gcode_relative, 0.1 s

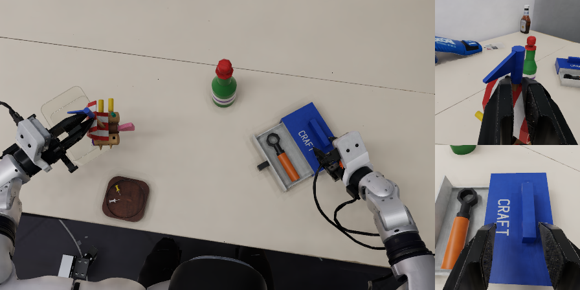R 352 -183 69, 64 52 -56, 62 -78 -2, 38. L 299 269 218, 75 -65 -9, -66 -76 -1, 9. Camera 88 7 970, 25 3 -97, 14 -99 0

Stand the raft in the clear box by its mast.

T1 G91 G1 X-0.3 Y-0.2 Z-0.4 A-0.1 B0.1 C0.1 S38.1
T2 G91 G1 X0.3 Y5.2 Z-0.4 A0.0 B0.0 C1.3 S0.0
